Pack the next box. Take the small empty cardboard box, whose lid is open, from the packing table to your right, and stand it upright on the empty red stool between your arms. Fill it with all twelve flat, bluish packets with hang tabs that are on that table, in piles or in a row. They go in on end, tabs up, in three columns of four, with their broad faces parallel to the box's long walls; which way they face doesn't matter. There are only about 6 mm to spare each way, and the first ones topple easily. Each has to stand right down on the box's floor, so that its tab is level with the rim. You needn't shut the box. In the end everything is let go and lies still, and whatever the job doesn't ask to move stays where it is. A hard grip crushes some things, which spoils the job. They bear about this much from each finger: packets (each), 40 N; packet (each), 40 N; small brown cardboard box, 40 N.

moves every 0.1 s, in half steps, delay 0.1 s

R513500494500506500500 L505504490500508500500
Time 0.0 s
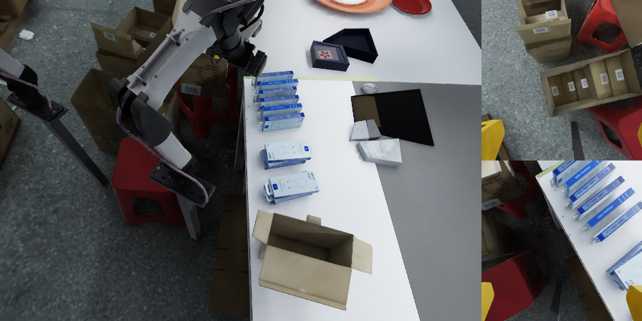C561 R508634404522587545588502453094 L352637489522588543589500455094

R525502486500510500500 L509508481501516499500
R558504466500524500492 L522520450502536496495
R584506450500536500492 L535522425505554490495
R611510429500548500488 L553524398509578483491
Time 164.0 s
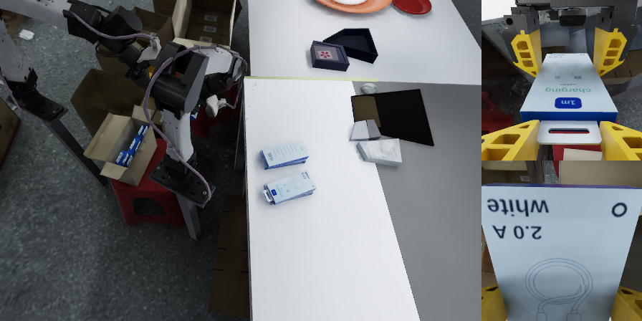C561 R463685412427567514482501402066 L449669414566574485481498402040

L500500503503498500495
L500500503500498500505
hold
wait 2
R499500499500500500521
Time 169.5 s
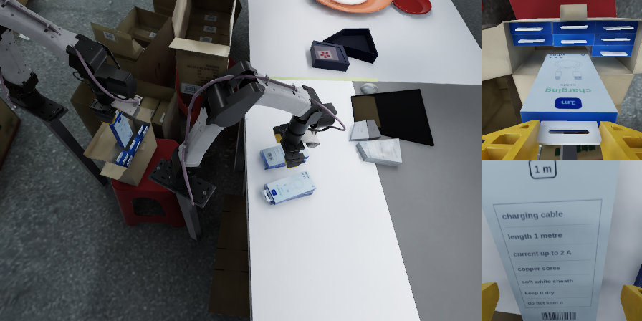C561 R551703374492600499527501404086 L408696399495600501474500403040

R489522502502490496500 L497522503
R493514504502494496500 L499512501
R497506506503494494500 L499506501
R491502502
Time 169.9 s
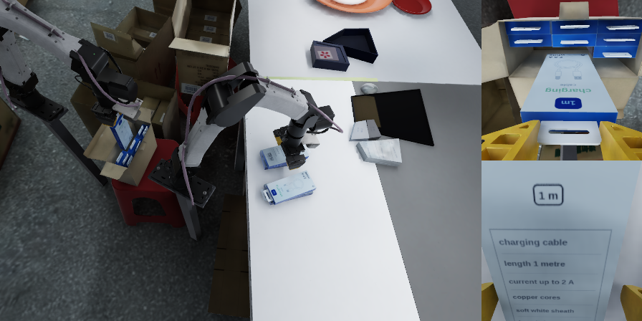C561 R553707375499600501531501405086 L408700399494600501474500403040

R483504499
R477502499
R479502500
R479502500
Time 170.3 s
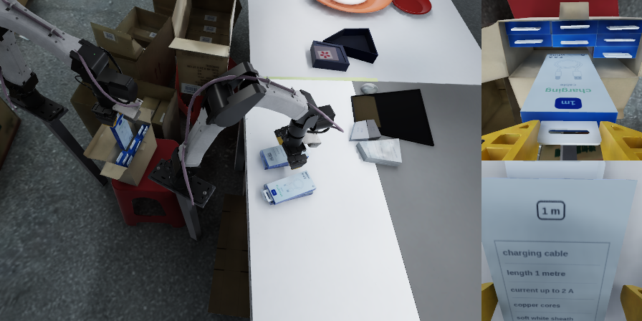C561 R554707375500600501532501405086 L408700399495600501474500403040

R479502500
R486498499
R493492501
R497490503
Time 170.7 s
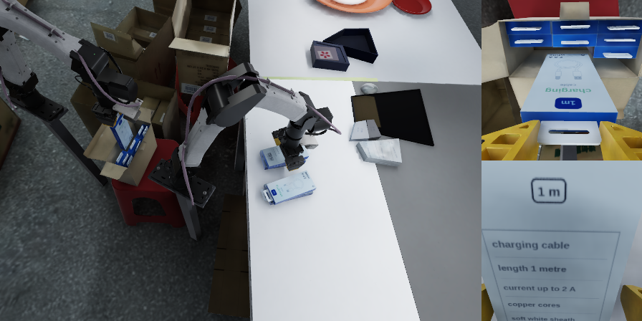C561 R552709375498600500532501405086 L408700399495600502475500403040

R500490503
R500494500
hold
hold
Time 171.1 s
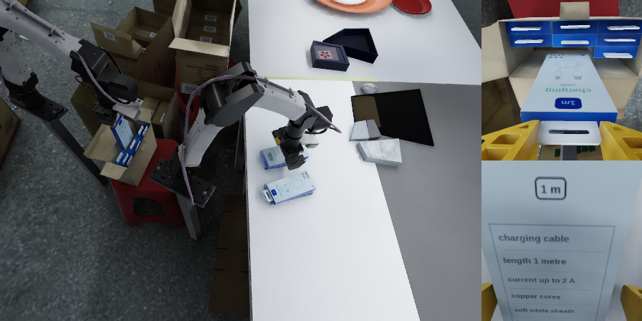C561 R552708375499600501533501405086 L408700399495600502475500403040

hold
R499500501499500501495 L499506501
R497500500499500501495 L499514501
R500500500500500500490 L496530501
R501500501500500500490 L496544501
R500500500500500500490 L493556501
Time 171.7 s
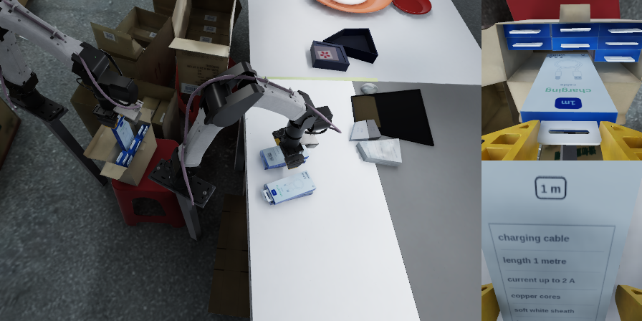C561 R552708375499600501533501405078 L408702399496600501475500403040

R500500500500500500490 L492562500
R500488500500500500490 L490566498
R500474500500500500492 L489566497
R501438504500498500493 L490566495499500501500
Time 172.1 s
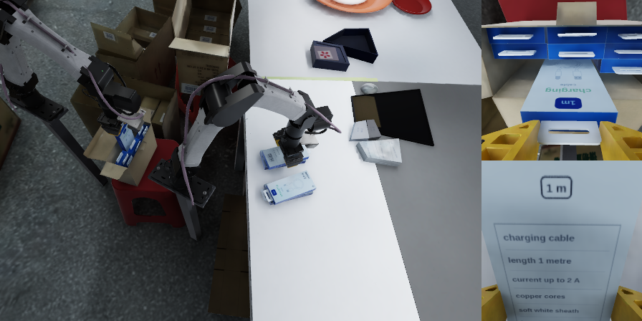C561 R551708375498600501533501405066 L407715399496600501475500403040

R508404509502496496495 L492564497
R495404548513466494505 L496558496493500498500
R471420581524438497500 L499552496489500497500
R436456602529410506500 L503544497485500495500
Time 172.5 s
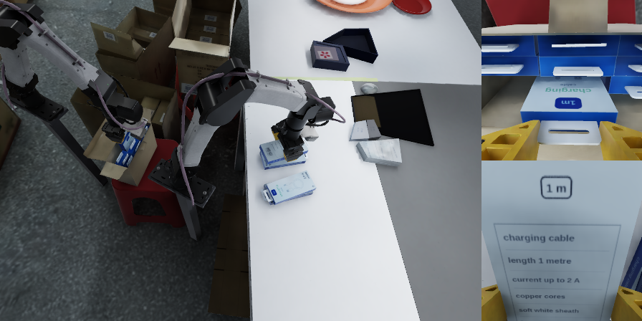C561 R547696376495600500540502408066 L407726398498600501475500403040

R420480611535398512500 L504540496482502495500
R403492605539394513500 L503530497483502496500
R387498595539392519500 L503522497487502498500
R379496586542390519500 L502508496490502501500
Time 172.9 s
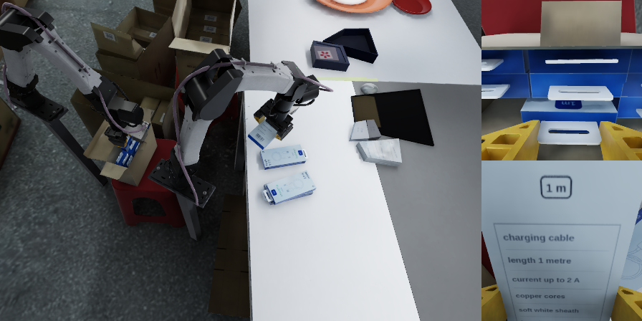C561 R534693392487599510579516441066 L408733398502600496475496403040

R377494582546390518500 L503502497493502501500
R371490572550392519500 L503498497493502501500
R367488567553392519500 L503498497493502501500
R363484557556394520500 L503498497493502501500
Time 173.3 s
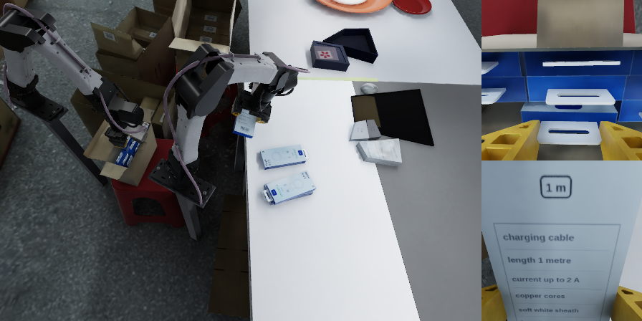C561 R515692404470594516595531496066 L407734398502600495475496403040

R360482552559396520500 L503498497493502501500
R358478540561398523500 L503498497494502500514
R357476533564400523500 L503498494494502500506
R357474522567402526500 L502486496
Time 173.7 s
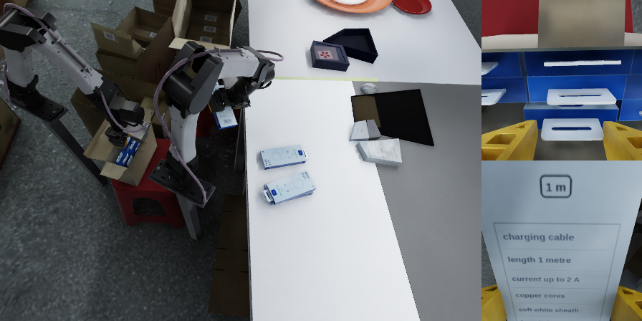C561 R496691410455588517582533547066 L407734398501600493474494404045

R359470515570404526500 L506472500
R372470508565414527500 L505436506500498494500
R387472503562426527500 L515398508502498487500
R416476503548446523500 L529352517499496469504
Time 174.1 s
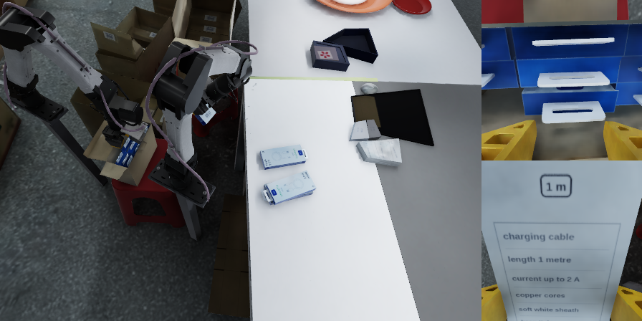C561 R472688411437576513538517591066 L404732398497600491474491404047

R439480501537462520500 L531328526496494457500
R463484504522480515500 L524320535498492453506
R476488503514490512500 L505328541499492457500
R484492504507496510500 L505338544502494460506
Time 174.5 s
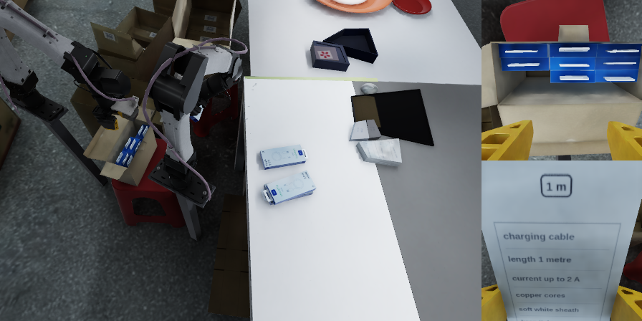C561 R465686411430571511518502598066 L408705401516598488475492403052

R487492504504498510500 L515338546502494458500
R487494504502500509500 L559342544502492452506
R489494502501500510500 L596344543500492446505
R491496502501502507500 L624376538499492452506
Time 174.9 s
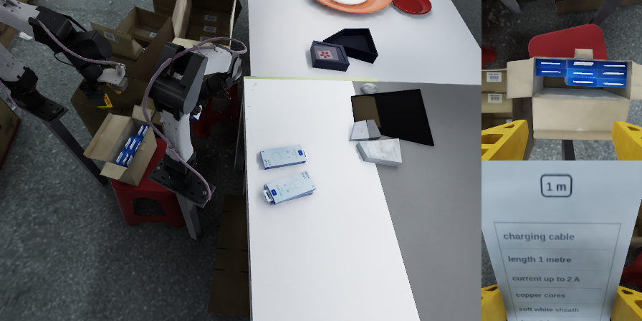C561 R464686411429569512517500599066 L412682408536592487478495402060

R493498501 L640400532499494455500
L633428525499496463505
L615446522500496470500
L583452517501496477500
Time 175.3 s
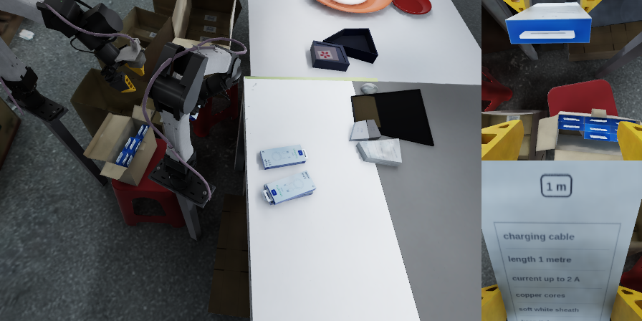C561 R463685411427567512517501599066 L434668413557582488481498402066

L562456511499498482500
L535464509499498487500
L522468507501498489500
L514472503500498492500
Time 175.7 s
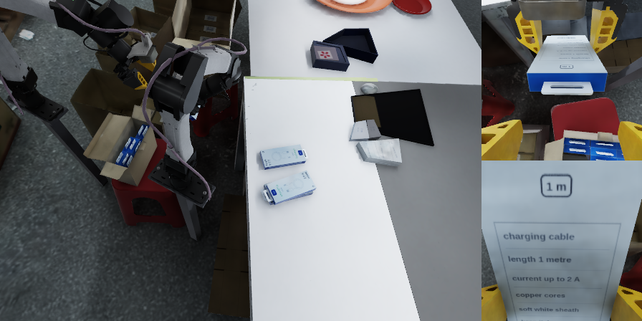C561 R462685411427567512517500599066 L442666414561578487482498402067

L514472503503498492500
L514472503503498492500
L513472505503498492500
L510478505502498493500
L504488504
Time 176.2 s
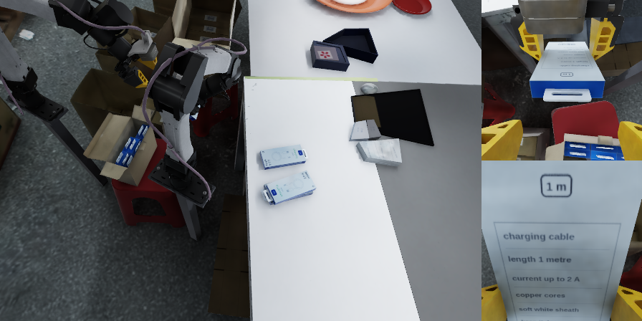C561 R463685411427567512517501598066 L443664414563577487481499402067

L501492504
L501494504
L500494503
L501494501
L499496501
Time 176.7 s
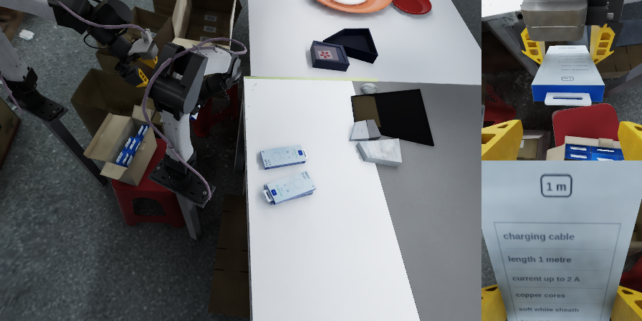C561 R463685411427567512517501598066 L444663414564576487482499402067

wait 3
L504504499
L510510499
L521528497500500497500
L530548494
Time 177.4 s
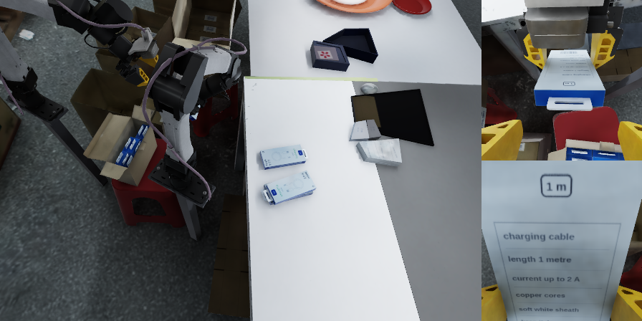C561 R463685411427567512517501598066 L446661414567574488482500402067

L524564494498500507500
L512576492498500513500
L502560493498500513500
L492550494498500513500
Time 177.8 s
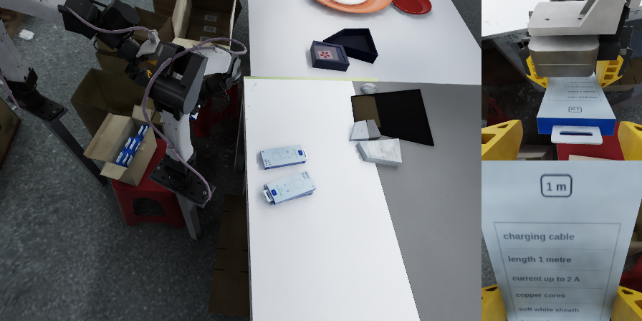C561 R463685411427567512517501598066 L451663415570571488482501402067

L489546494498500513500
L489546494498500513500
L489546494498500513500
L489546494498500513500
L490542495499500511495
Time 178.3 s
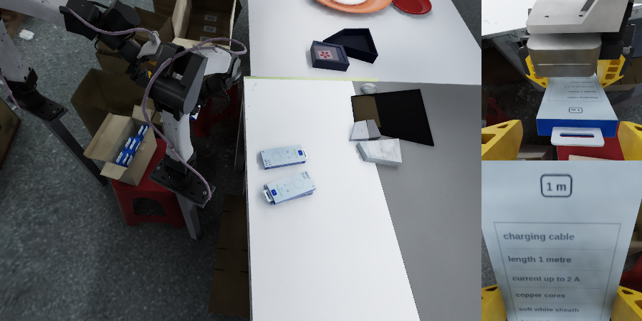C561 R463685411427567512517501598066 L451665415569571488482501402067

L492528497498500507495
L496512498498500504490
L499502499499500501490
L501498499500500500490
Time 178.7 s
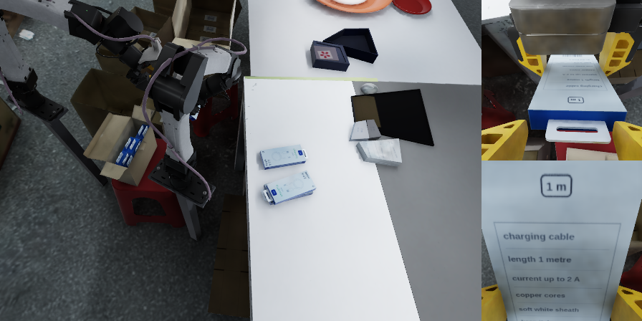C561 R463685411427567512517501598066 L450670415566574488482500402057

L500498500500500500490
L500498500500500500490
L500498500500500500490
L501498501501500499490
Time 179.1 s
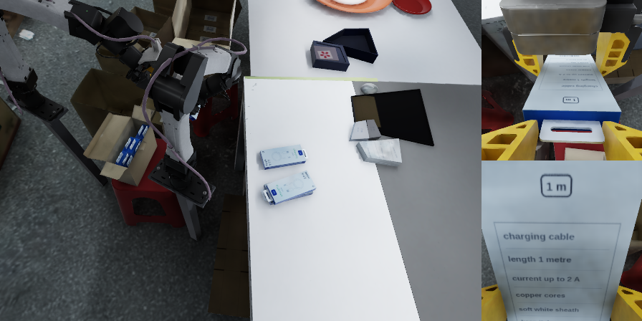C561 R463685411427568513518501598066 L450670414566574487482499402044

L501496501501500499493
L501498501501500499495
L501498501501500499495
L501498501501500499505
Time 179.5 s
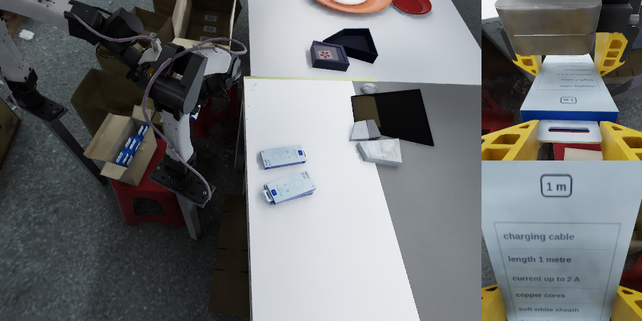C561 R463685411427568513518501598066 L450670413566574487481499402040

hold
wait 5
R500500500500498500521
R500500500500498500521
R501500501500500500512
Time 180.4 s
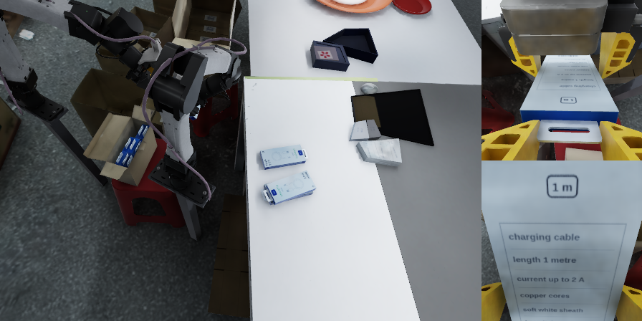C561 R463685411427567512517500599080 L450670414566574488482500402040

L499498496
L499498496
L499498496
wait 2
R513490499496502501500 L485502495500502508500
R523480498496504501500 L469506496502502517500
R565474503486520497500 L432510494508504539500
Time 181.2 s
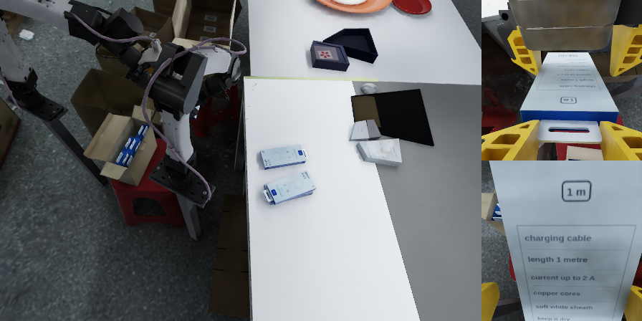C561 R462684410426567510517503599086 L448671414563577488482500402040

R603474506479536492500 L411502494515506552500
R641494507462560486500 L401490493517508557500
R661514502447578481500 L399492490520510560500
R671524485437594482500 L403514491520510560500
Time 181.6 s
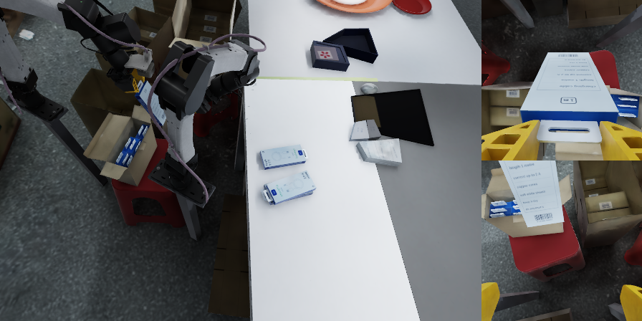C561 R475679410430570517533510594086 L431675413534593491480497402040

R673526470431602484500 L411532494520508558500
R675524454434606487500 L442548499517506539500
R675524443435610489500 L469558501512504522500
R669524424438614489500 L481558503508502512500
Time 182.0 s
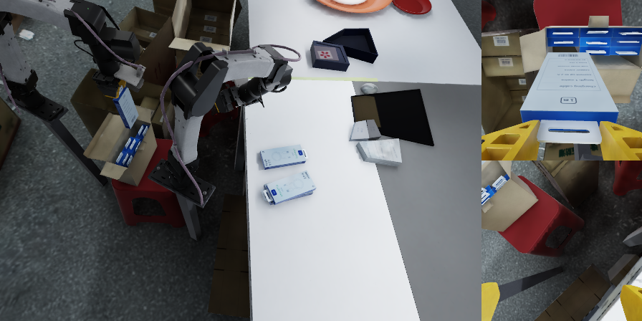C561 R502681407448582526575528560086 L414680412499600497476497403040

R664522413441616489500 L483558505505500509500
R656518395444616492500 L489538502504500507500
R651516387448618493500 L490520501504500507500
R642514371451620493500 L493510501504500504500
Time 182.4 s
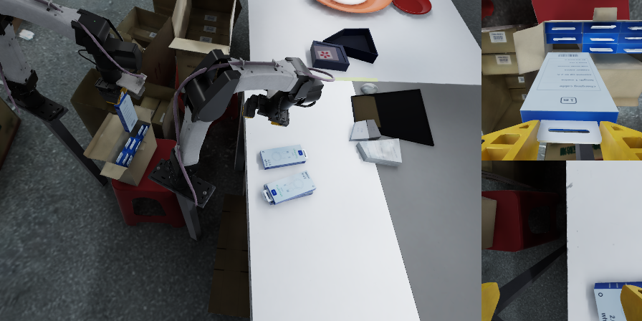C561 R530683392471592525594532492086 L412688412497600499475498403040

R634512362452620492500 L493508501
R620508350455620492500 L493508501
R611506342457620491500 L494508500
R592506349461612490500 L494506500
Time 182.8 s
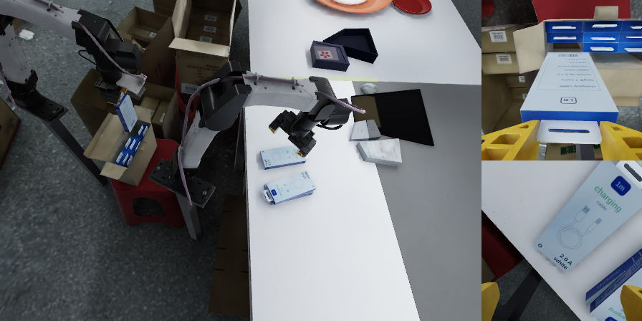C561 R550683370487598517571521433086 L412688412496600500475499403040

R580506356465602488500 L494506500
R557506391473578492500 L496504501
R543506420479558495500
R530506453486536497500
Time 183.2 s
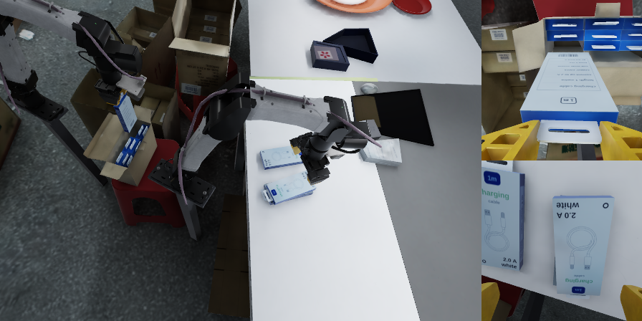C561 R561683350497600506532506406086 L411689412495600501475500403040

R521506473490520498500
R517506480493512498500
R516508482494508500500
R515508484496508498500
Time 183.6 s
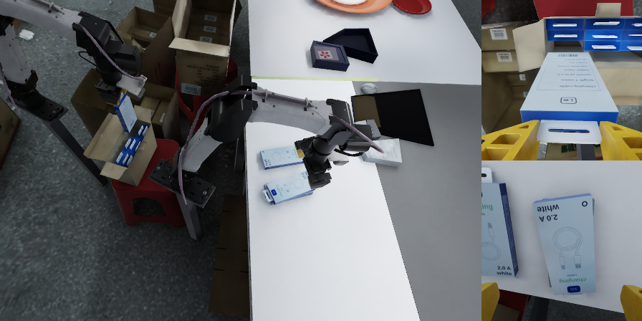C561 R562683348498600503524504403086 L411689412495600501475500403040

R515508484496506498500
R509506486496506498500
R509504492
R507500496
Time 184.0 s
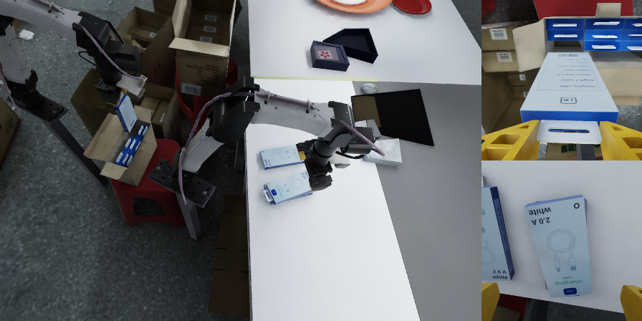C561 R563684346498600502521502402086 L411689412495600501475500403040

R504500499
hold
hold
hold
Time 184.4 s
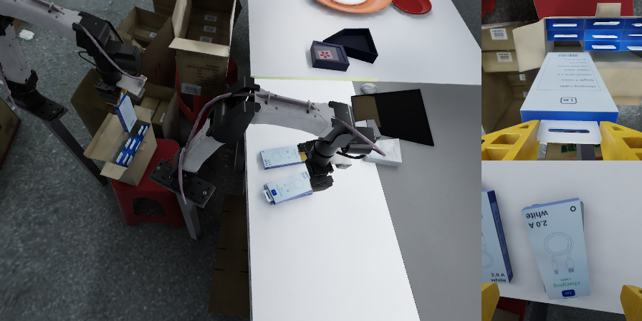C561 R564684346499600501520501402086 L411689412495600501475500403040

hold
R489510499500496503500 L503508500500502503500
R480520499500494506500 L503516500
R455548498501488513500 L503524500
R431572495502480517500 L501526501
R431578495502474514500 L504524502
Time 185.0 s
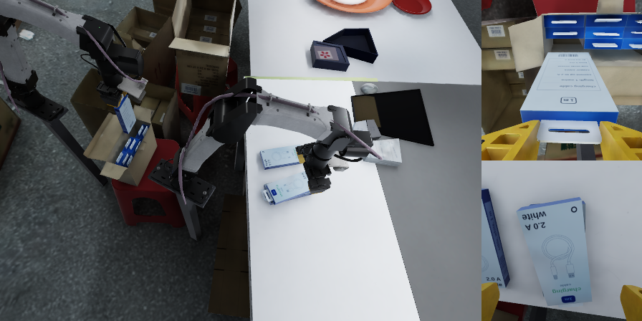C561 R562690346497600501522502402086 L411692412493600501475499403040

R442566499501470507500 L503522500
R467546503501474499500 L504514502
R483536502502478496500 L504506502
R493524501502482493500 L506502500
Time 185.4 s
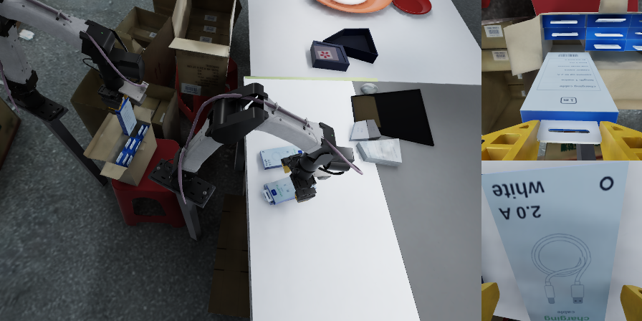C561 R556703345491600501530504405086 L410695412493600501475499403040

R493522501502484496500 L506500500
R496514501502488496500 L509502510
R501506501500490494500 L510502520
R494504503500492497500 L508502517
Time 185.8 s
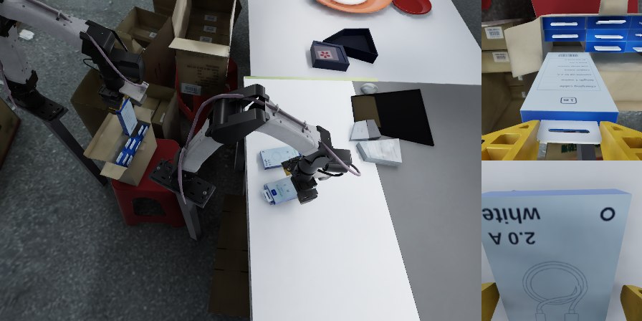C561 R559707345498600501535501406086 L411696412493600501474499403040

R486504502501492501500 L506500516
R481504503501492504500 L507498510
R481504503501494504500 L507498507
R481504503501494504500 L507502507
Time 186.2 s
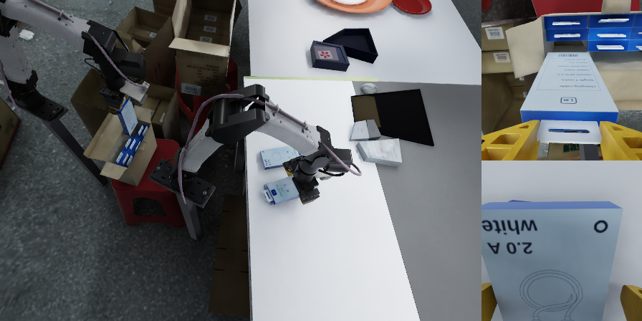C561 R560707345500600501536501407086 L411696413493600501473499404040

R481504503500494503500 L504508507
R486500502 L503514506
R494496503 L498520504
R500490503 L498520504
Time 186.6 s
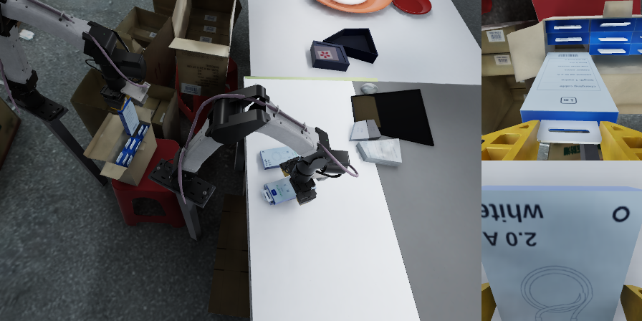C561 R558709345497600501538502408086 L412697413494600501473499404040

R501490501 L496518504
R501490501 L497510503
R501492501 L498504504
R501498501
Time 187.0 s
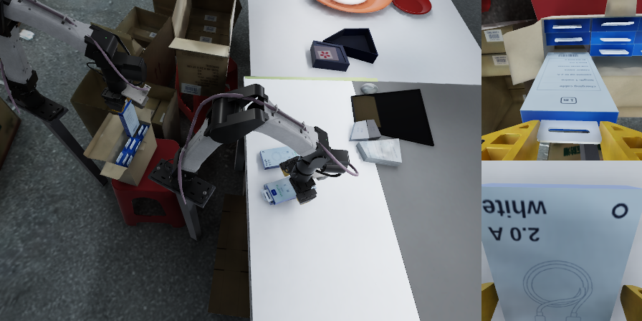C561 R557708345498600501539502408086 L411700414494600501473499404040

hold
hold
hold
hold
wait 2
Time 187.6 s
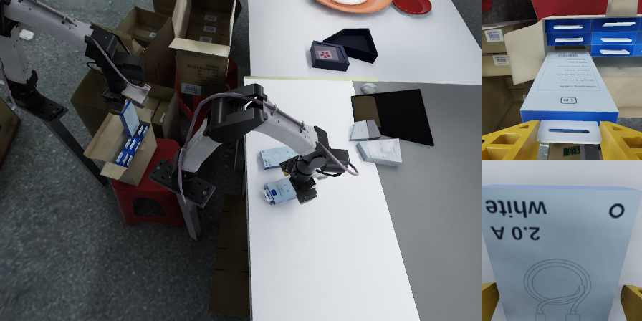C561 R558708345499600501539501408086 L411700414494600501474499403040

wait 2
R500502500501500501495 L499510499
R500500500501500501495 L499518496
R500500500501500501490 L495538494501498501500
R500500500500500500490 L492552491
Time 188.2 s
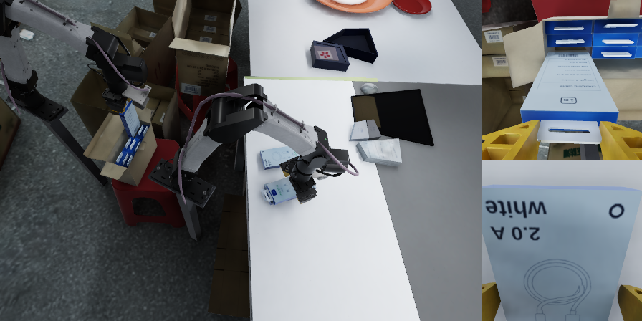C561 R558708345499600501539501408080 L412702414494600501474499403040

R500500500500500500490 L490566492
R500500500500500500490 L490572495
R500488500500500500490 L489576497
R500474500500500500492 L489576497
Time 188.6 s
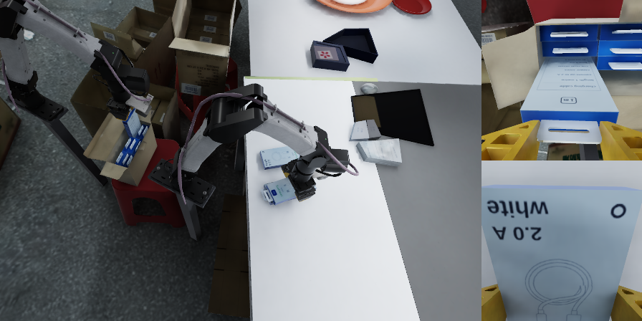C561 R558708345499600501539501408067 L411712414495600501474499403040

R503436506500500500495 L493570495501498499500
R504398510501502499495 L499564496500498494500
R503400557509506495505 L503554494500498492500
R494416603515512492500 L503548494499498490500
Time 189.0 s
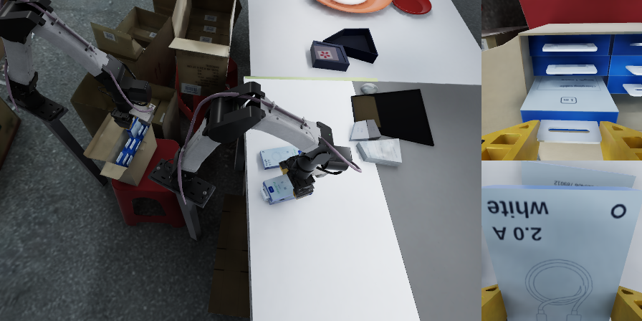C561 R554700346492600501538504408066 L411727414498600500474500403040

R465452646523518501500 L500538494500498492500
R446474660528524510500 L500528494
R422486655529530520500 L500512494
R403492648526532528500 L502504496
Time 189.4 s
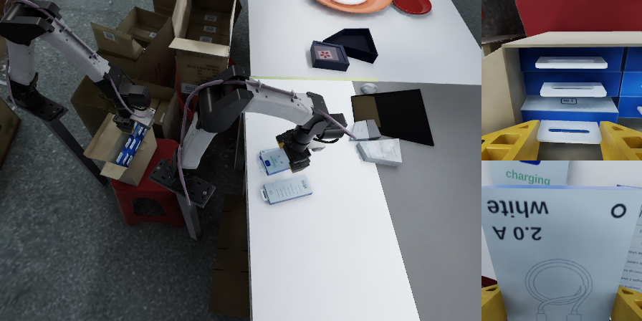C561 R549693367492599509537511408066 L411733414502600500475500403040

R389492642523534534500 L503500494
R380486636520534536500 L503498494
R367482624515536540500 L503498494
R360480614511536544500 L503498494
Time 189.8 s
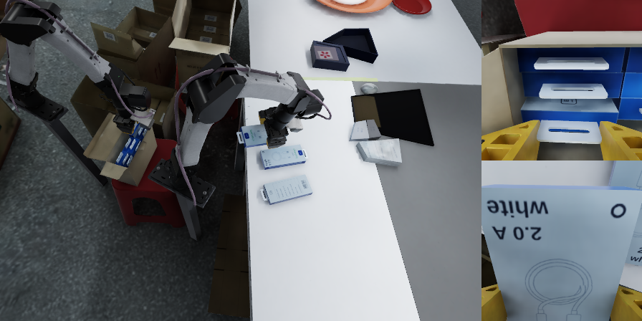C561 R532694389478596519525524406066 L411733414502600500475500403040

R351478601505536547500 L503498494500500500514
R344478591499534550500 L503498494500500500506
R335474575492534553500 L503486494
R332472562488534555500 L504474499
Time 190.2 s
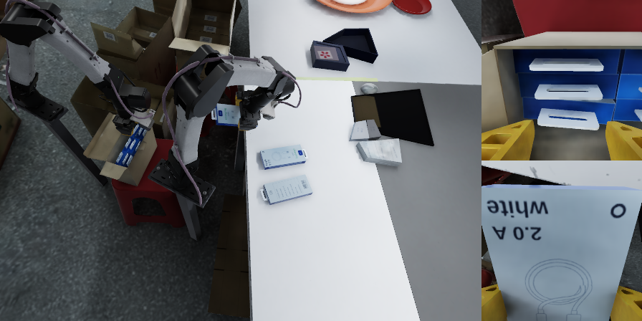C561 R508692405460589522510528404066 L411733413502600500475500403048

R329468545480534556500 L507438502500500494500
R326466532473532557500 L516402499499500487500
R342466517469530552500 L524354503494498470500
R357466509467528549500 L525328507492498459500
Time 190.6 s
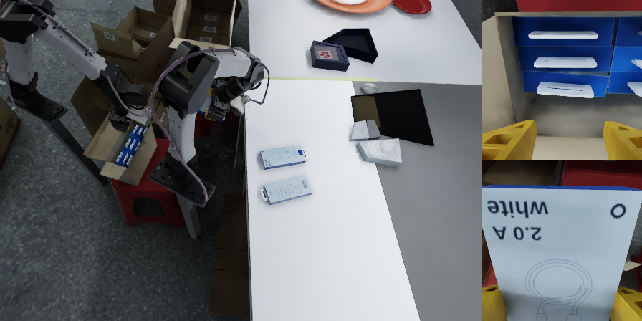C561 R481690411441579517496518402066 L408727413499600500475500403047

R397472502473524538500 L512320510491498454507
R425476501479520530500 L494330514489498458507
R457480501486516521500 L491340514489496461508
R474484502492512515500 L499342511486498461505
